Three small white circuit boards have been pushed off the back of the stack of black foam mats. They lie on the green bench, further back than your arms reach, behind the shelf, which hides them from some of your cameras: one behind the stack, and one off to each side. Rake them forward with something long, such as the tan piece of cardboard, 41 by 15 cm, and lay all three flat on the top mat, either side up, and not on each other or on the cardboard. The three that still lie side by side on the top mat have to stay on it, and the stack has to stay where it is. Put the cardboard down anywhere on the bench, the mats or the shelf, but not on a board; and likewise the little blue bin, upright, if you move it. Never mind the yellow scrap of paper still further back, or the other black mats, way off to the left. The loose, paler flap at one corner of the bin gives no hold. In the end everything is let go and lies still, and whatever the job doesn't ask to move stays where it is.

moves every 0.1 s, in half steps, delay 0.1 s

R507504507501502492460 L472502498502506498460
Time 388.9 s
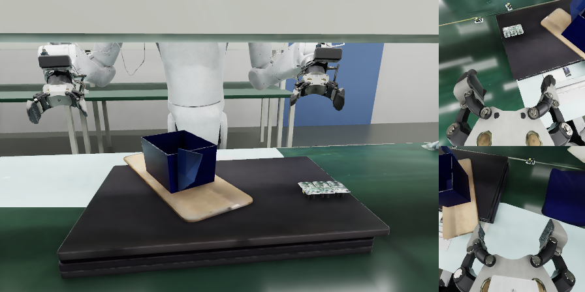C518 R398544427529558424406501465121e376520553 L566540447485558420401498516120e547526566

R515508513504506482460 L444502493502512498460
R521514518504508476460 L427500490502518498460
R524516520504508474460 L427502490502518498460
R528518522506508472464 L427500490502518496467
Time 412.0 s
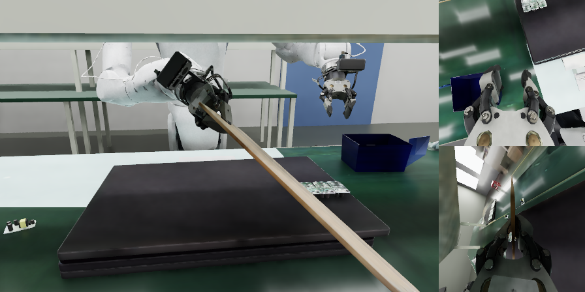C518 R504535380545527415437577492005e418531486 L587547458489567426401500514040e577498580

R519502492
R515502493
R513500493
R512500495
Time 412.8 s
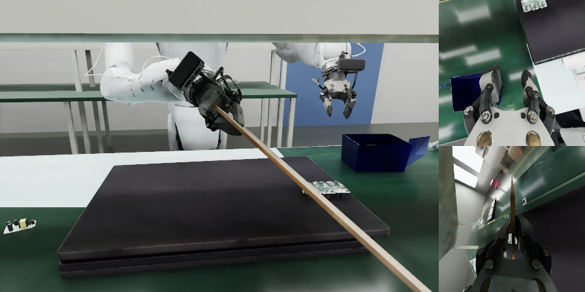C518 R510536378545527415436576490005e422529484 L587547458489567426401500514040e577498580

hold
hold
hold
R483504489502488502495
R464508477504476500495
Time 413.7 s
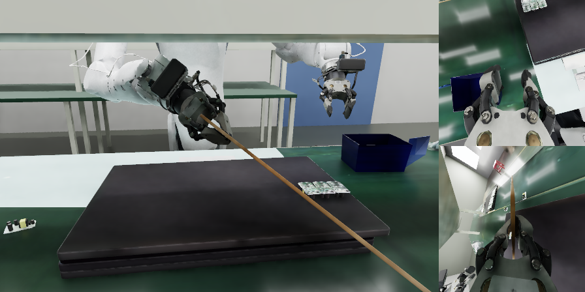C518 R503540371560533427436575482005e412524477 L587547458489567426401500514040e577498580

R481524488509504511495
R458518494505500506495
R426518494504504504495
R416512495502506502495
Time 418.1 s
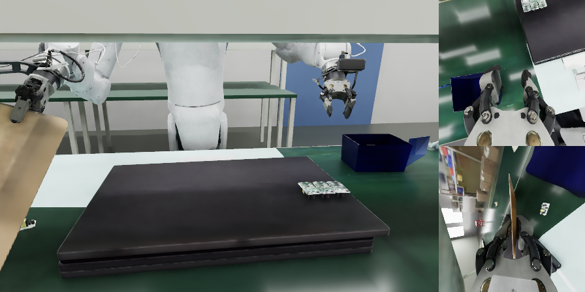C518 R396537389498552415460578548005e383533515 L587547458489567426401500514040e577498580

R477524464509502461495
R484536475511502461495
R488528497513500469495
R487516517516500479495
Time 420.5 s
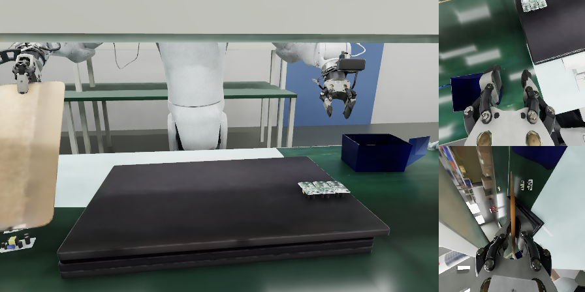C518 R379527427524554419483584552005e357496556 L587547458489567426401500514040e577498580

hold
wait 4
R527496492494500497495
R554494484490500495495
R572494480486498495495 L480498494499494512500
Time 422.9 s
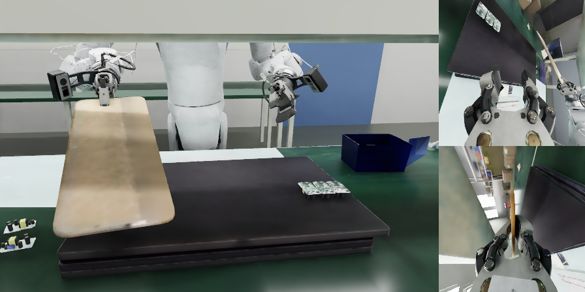C518 R437533410530529409490596527005e367522528 L538542444477540411439423482040e546518578

R570518480496498498495 L427490482495486536500
R570518482496498498495 L429494480495484536500
R570518482496500498495 L427494482495484536500
R570518482496500498495e562534477 L427496482495484536500
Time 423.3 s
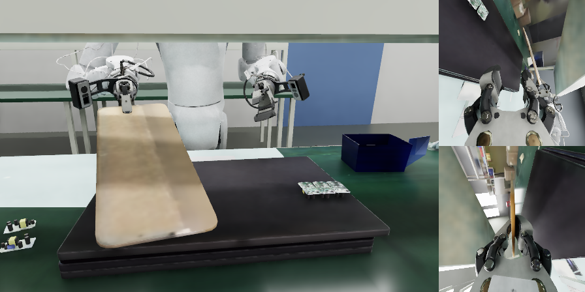C518 R451536406531526408491597524005e377530522 L524540440478530407461410480040e533520577

R570520482496498498495 L429496482497486536500e424496492
R570520482 L430500478497486534500
R570520482496498500495 L432500472495486530500
R543510488e535512485 L455502482498494518500e495508488
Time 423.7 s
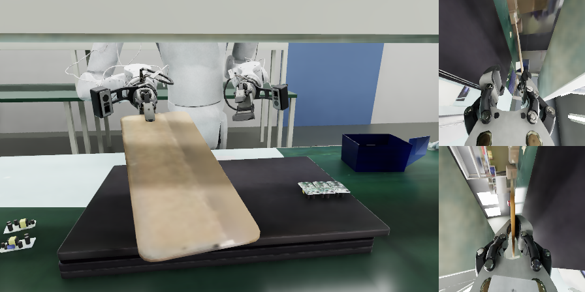C518 R464540403532523408492597521005e387535517 L511539435483523404485403480040e520520575

R516506495e516506495 L483500492499500506500e535512495
R529508490 L475502482499498508500
R527510492e521506488 L475502482499496508500e508514483
R516504497e511502493 L483500491e525512490
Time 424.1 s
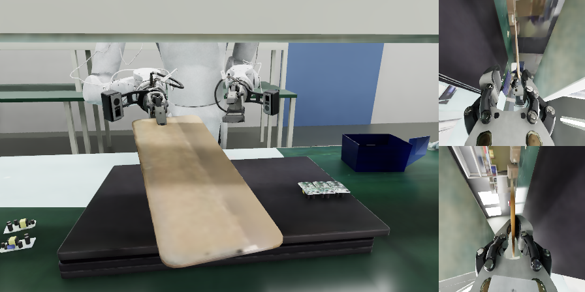C518 R470541401532522408492598520005e393537515 L506539432484521403493402480040e520522573

Re498500500 L496500500e536510497
R525508492498500498495 L473502482499498510500
R525508492e519504490 L475502482499498510500e502512480
R516506497e511502493 L485500491e519512486
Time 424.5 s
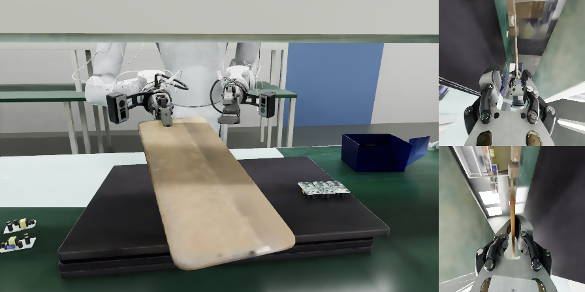C518 R474542400532521408493598520005e396537513 L503539430485520403498402480040e523524570

R525508492498500502495 L478504478497498506500
R525508492e519502490 L476504480497498506500e502514476
R514504497e510502495 L485498489e517510483
R525506492498500500495 L478502478499496506500
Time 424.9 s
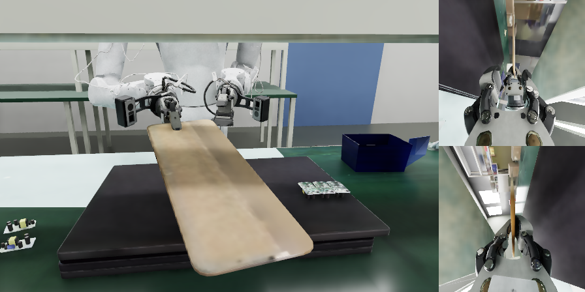C518 R478543399533520408493598519005e399538512 L500539427486518403502402482040e524527566

R525506492 L468508453499496508500
R514506497e509500493 L473504464499500508500e497518460
L483502460497498506500
L484510446
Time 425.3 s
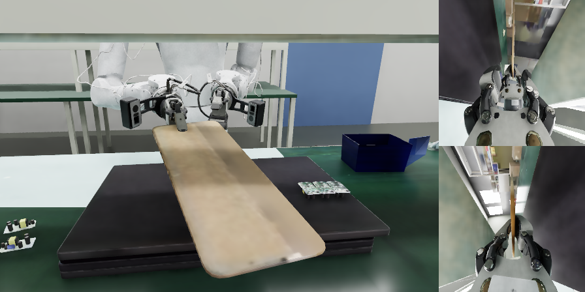C518 R481544398533519408494598518005e401538511 L496541420487517402507402482040e523530559

L484510430
L492508431
L491508435e508516430
L493504461500500500460e512510455
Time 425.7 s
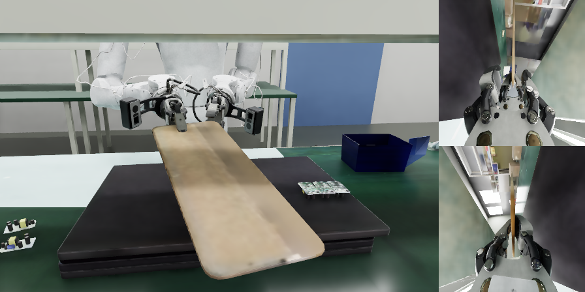C518 R481544398533519408493598518005e401538510 L494543408488516402508402482040e522532548

L495500484500502498460
L498502498502502500473
L498502500500500500493
hold
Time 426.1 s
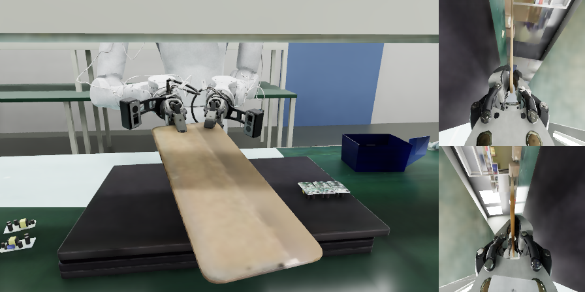C518 R480544398533519407493598518005e401538510 L493543405487517402508402482005e523534543

hold
hold
R502498500500500500535
R502498500500500500535
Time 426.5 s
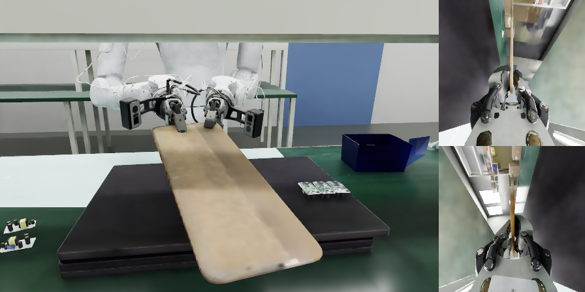C518 R480544398533519407493598518008e401538510 L493543405487516402508402482005e523534543

R500500502500500500528
R500500502500500500509
hold
hold
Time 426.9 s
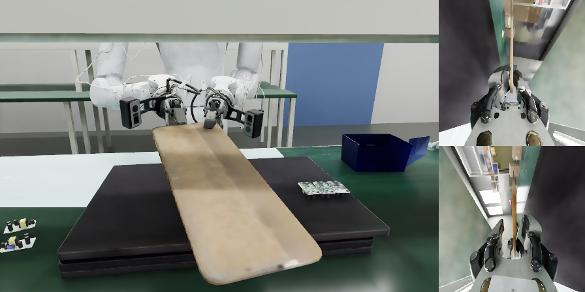C518 R481544398533519407493598518039e401538511 L493543405487517402508402482005e523534543

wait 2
R486496523
R472490546
R461492559 L528496502502502500496
R457492559 L554494505504504500496
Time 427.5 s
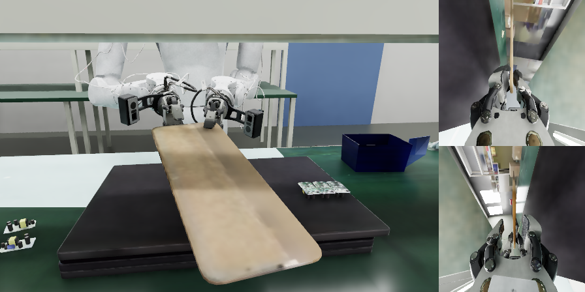C518 R477542404533519407493598518039e397537514 L493543405487517402508402482005e524534544

R449502538501494512537 L578492507506504499496
R444512515500488522537 L578492507506504501496
R438518493500484528525 L580488505504502500496
R439522485499482530507 L580490505504502500496
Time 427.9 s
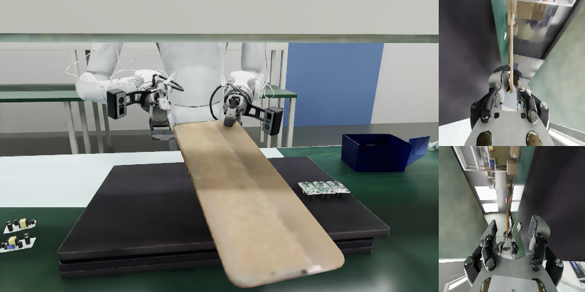C518 R468544411536523410482597518072e384534519 L506542406483521404508403478005e531534545

R436522476497482532500 L580490507504504500496e552498504
R436522476499482534500 L580490507506504499496e554498503
R436524474499482534500 L578490505506504499496
R436522474499482532500 L578488503
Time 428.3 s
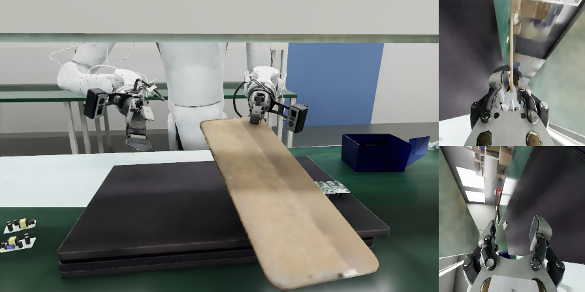C518 R456549408542532415459590514076e371525514 L521541408480525405508404473005e540534546

R436524474499482534500 L580486501502502500496
R434522474497482534500 L578488503506504501496
R436524474499482534500 L578486501504504498496
R436526476499482534500 L580484501504504498496
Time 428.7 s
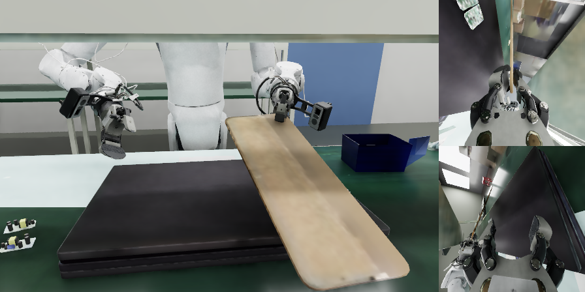C518 R444554403545542421438579506076e361516509 L535540409477528407509405469005e548533546

R438524475499482532500 L580490501506504501496
R436524476499482532500 L580488499
R436524474499482532500 L578490499504502498496
R436524474499482534500 L578490501506504499496
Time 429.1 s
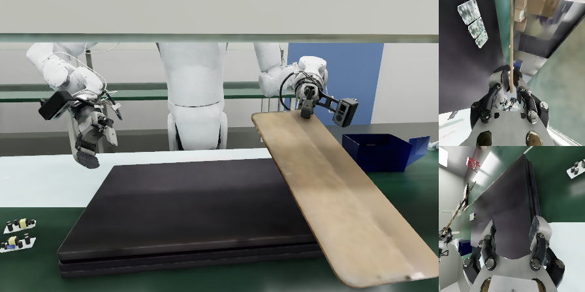C518 R433560399545552427422562496076e356508505 L549538409474531409508406466005e557531545

R436524474499482534500 L580488501506504501496
R436522476499482532500 L580488499504504500496
R436524476499484532500 L580490499504504500496
R436524474499484532500 L580490499506502501496
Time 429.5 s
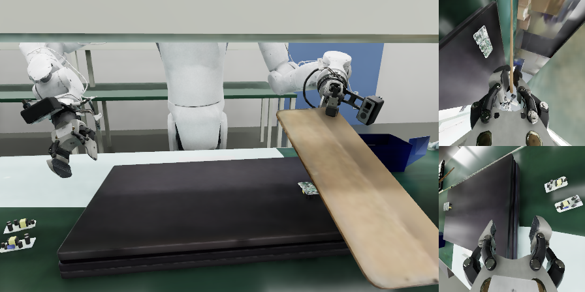C518 R421565395541562433411543485076e354502501 L564537410470534411508408462005e566527542

R438524477499482532500 L578488499506502501496
R436524476499482532500 L576488498504504500496
R436524476501482532500 L579488497504504500496
R436522474501484532500 L581488497504502500496
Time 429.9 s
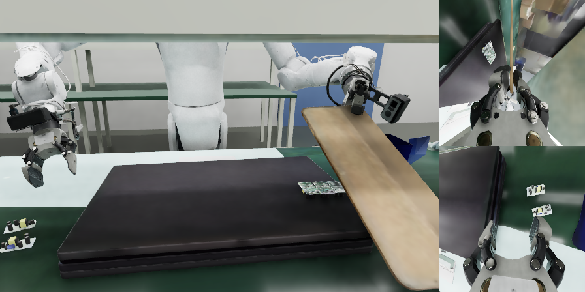C518 R409571392535571438406521472076e353500498 L578536410467538414507410458005e574522539

R463510483500492518500 L550488496
R471510487499492516500 L544490498502502498496
R469514487500488518500 L542490498504504500496
R463516487500490518500 L550490496
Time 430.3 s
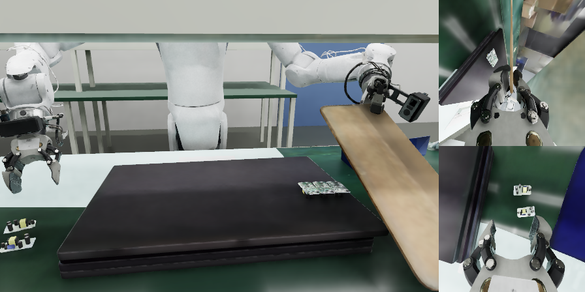C518 R401573389529575440407508465076e354499495 L587535410465540415507411456005e580519536

R479506490499494510500 L528492498
R486506495501496506500 L522494498500502500496
R488506495501496506500 L522492498
R489504493499498506500 L526490496502502500496
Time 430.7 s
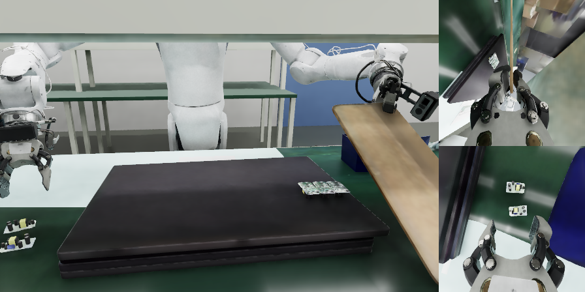C518 R396576387525578442409499459076e355499493 L595535410464541416506411454005e584515534

R492504495499498506500 L520492498
R494504497 L516492497
R494502497502498504500 L514494499
R492502497 L512492499
